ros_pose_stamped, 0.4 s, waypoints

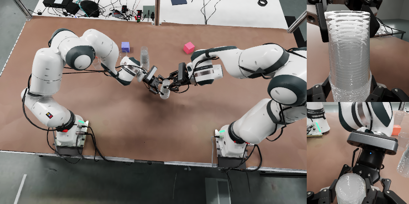R 277 -73 171, 3 84 -54, 100 -3 0, 54. L 274 -81 76, -41 -85 -34, -90 43 1, 69. Camera -266 -20 1124, 39 1 -92, 7 -100 1
right_pose: {position: {x: 0.2769, y: -0.0728, z: 0.1711}, orientation: {x: -0.630, y: -0.610, z: -0.345, w: 0.335}}
right_gripper: {position: 0.0539}
left_pose: {position: {x: 0.2745, y: -0.0812, z: 0.0759}, orientation: {x: 0.440, y: -0.691, z: 0.302, w: 0.487}}
left_gripper: {position: 0.0695}

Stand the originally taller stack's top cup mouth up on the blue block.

right_pose: {position: {x: 0.2689, y: -0.0834, z: 0.2013}, orientation: {x: -0.622, y: -0.605, z: -0.364, w: 0.338}}
right_gripper: {position: 0.0537}
left_pose: {position: {x: 0.2744, y: -0.0813, z: 0.0758}, orientation: {x: 0.440, y: -0.692, z: 0.302, w: 0.486}}
left_gripper: {position: 0.0658}
